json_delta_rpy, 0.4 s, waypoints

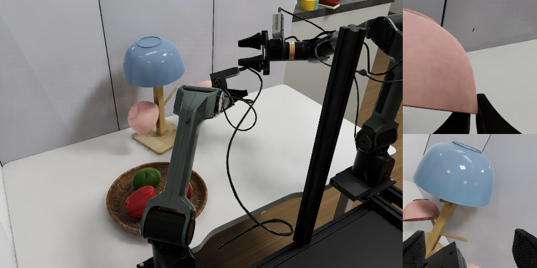R 393 -137 331, 57 82 -6, 75 -50 43, 69. L 488 -142 134, 73 -54 -41, -47 -84 26, 4. Camera -439 485 733, 72 -41 -56, -50 -87 0

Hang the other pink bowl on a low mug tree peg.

{"right": {"position": {"x": 0.0, "y": -0.1, "z": 0.1}, "grip": 0.70}, "left": {"position": {"x": 69.6, "y": 48.9, "z": 6.8}, "rotation": {"roll": 19.8, "pitch": -29.6, "yaw": 0.6}, "grip": 0.00}}
